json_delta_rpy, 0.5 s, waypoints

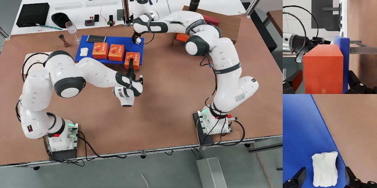R 649 -52 150, 9 13 -99, 82 -57 0, 78. L 419 3 157, 98 -18 0, 0 1 -100, 88. Camera -320 -10 1136, 43 -3 -90, -10 -99 -2

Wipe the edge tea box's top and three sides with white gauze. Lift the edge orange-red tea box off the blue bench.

{"right": {"position": {"x": -0.3, "y": -0.3, "z": -0.2}, "grip": 0.00}, "left": {"position": {"x": -0.2, "y": 0.7, "z": 0.3}, "rotation": {"roll": -0.4, "pitch": -0.3, "yaw": 0.0}, "grip": 0.12}}
